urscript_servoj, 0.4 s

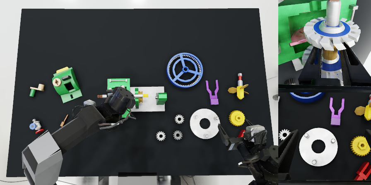R joints -15 50 -37 0 21 -9, 302 -330 193, 78 12 -61, 15 -99 0, 93. L joints -49 106 -106 44 38 -123, 408 92 142, 49 0 -87, 87 1 49, 22. Camera 325 3 853, 14 0 -99, 0 -100 0
servoj([-0.2646, 0.8723, -0.6447, -0.0067, 0.3686, -0.1493]) # right
rq_move(1) # right
servoj([-0.8496, 1.8560, -1.8475, 0.7640, 0.6577, -2.1430]) # left
rq_move(195) # left

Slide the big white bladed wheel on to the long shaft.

rq_move(0) # right
servoj([-0.8452, 1.8569, -1.8130, 0.7250, 0.6556, -2.1410]) # left
rq_move(255) # left
